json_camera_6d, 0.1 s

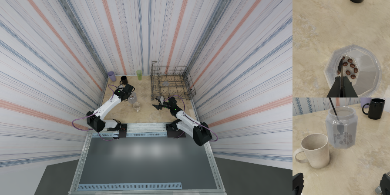R 87 46 866, -87 -22 45, 43 -78 45, 80. L -210 -41 872, -22 -16 96, 78 -62 8, 3. Camera 954, -1 -49 -87
{"right": {"position": [0.087, 0.046, 0.866], "rotation": [-0.250, -0.587, -0.770, 0.434, -0.779, 0.453], "gripper": 0.080}, "left": {"position": [-0.210, -0.041, 0.872], "rotation": [-0.582, -0.772, -0.256, 0.784, -0.617, 0.076], "gripper": 0.003}}

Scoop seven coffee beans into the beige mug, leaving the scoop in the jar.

{"right": {"position": [0.087, 0.046, 0.867], "rotation": [-0.250, -0.589, -0.768, 0.434, -0.778, 0.454], "gripper": 0.080}, "left": {"position": [-0.210, -0.035, 0.869], "rotation": [-0.684, -0.668, -0.294, 0.666, -0.736, 0.123], "gripper": 0.000}}
